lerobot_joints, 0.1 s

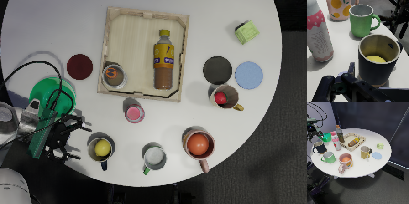R joints 28 51 10 -89 -34 84 -16, 454 168 104, -30 -81 -51, -94 35 1, 88. Camera 539 -33 1078, 5 -1 -100, 2 -100 1
{"j1.pos": 28.0, "j2.pos": 51.0, "j3.pos": 9.7, "j4.pos": -89.0, "j5.pos": -34.5, "j6.pos": 83.9, "j7.pos": -16.3, "grip.pos": 100}

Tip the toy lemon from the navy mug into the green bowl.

{"j1.pos": 25.4, "j2.pos": 48.9, "j3.pos": 9.1, "j4.pos": -96.5, "j5.pos": -35.1, "j6.pos": 90.4, "j7.pos": -14.4, "grip.pos": 100}
